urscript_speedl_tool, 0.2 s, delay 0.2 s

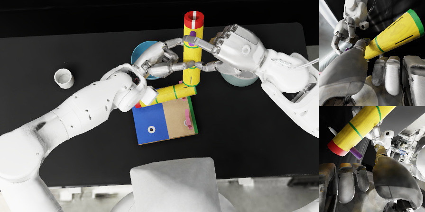R 88 816 368, -70 60 40, 39 78 -49, 70, tips -65 -51 201, -62 -133 200, -30 -76 98, -10 -80 92, 9 -86 81. L 86 914 387, 99 -10 -11, 14 44 89, 45, tips -49 70 195, -50 126 196, -25 80 96, -5 82 91, 13 87 82. Camera 1283, 0 96 26, 100 0 0

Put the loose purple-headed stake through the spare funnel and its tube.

speedl(in_tool([0.000, 0.000, 0.000, 0.00, 0.00, 0.00]), a=5) # right
rq_move(62) # right
set_thumb([0.000, 0.000, 0.000]) # right
set_index([0.000, 0.000, 0.000]) # right
set_middle([0.000, 0.000, 0.000]) # right
set_ring([0.000, 0.000, 0.000]) # right
set_little([0.000, 0.000, 0.000]) # right
speedl(in_tool([-0.143, 0.349, -0.147, -1.08, -1.27, -0.43]), a=5) # left
rq_move(161) # left
set_thumb([0.000, 0.000, 0.000]) # left
set_index([0.000, 0.000, 0.000]) # left
set_middle([0.000, 0.000, 0.000]) # left
set_ring([0.000, 0.000, 0.000]) # left
set_little([0.000, 0.000, 0.000]) # left
